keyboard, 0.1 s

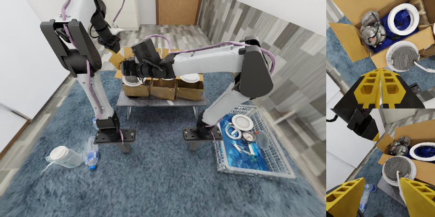R -146 310 485, -63 41 66, 78 38 50, 72. L -256 293 619, 13 95 28, 87 3 -49, 0. Camera 799, 1 79 61, 100 -2 0

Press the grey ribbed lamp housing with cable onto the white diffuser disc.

R> a1 s2 i3 q1 l3
